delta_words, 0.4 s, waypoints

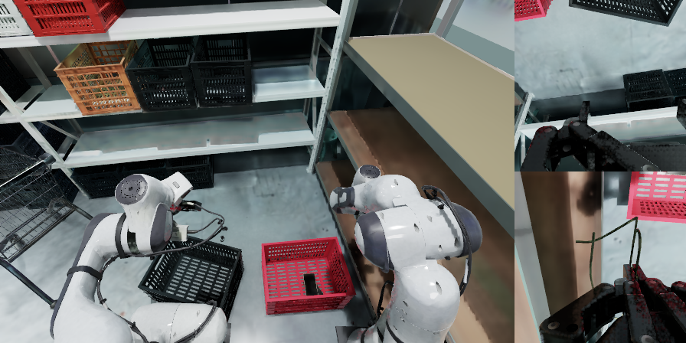R 450 960 653, 17 97 19, -97 19 -13, 5. L -267 696 480, 1 89 46, -100 -1 4, 87. Camera 1607, -1 73 68, 100 1 0

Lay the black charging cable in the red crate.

R left 60 down 127 near 55 tipnear 7 ccw 10 tipright 5 close 5 L open 1
